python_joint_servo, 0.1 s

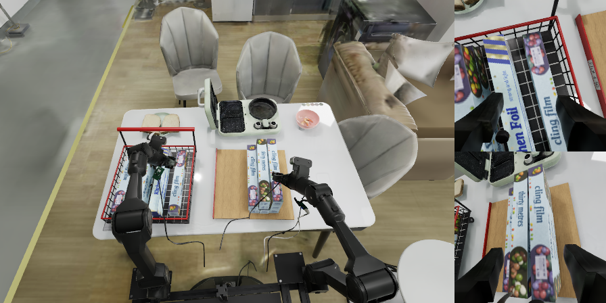R joints 12 67 -53 9 35 17, 321 -199 236, 67 23 -70, -3 -94 -34, 68. L joints 7 103 -91 -16 60 32, 440 293 187, 40 -15 -91, -34 -94 1, 59. Camera -118 30 1055, 57 -1 -82, -4 -100 -1
right.servo_j([0.209, 1.161, -0.929, 0.165, 0.607, 0.298])
right.gripper.move(0.068)
left.servo_j([0.120, 1.803, -1.590, -0.279, 1.044, 0.555])
left.gripper.move(0.059)

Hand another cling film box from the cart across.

left.servo_j([0.288, 1.887, -1.689, -0.216, 1.078, 0.451])
left.gripper.move(0.058)
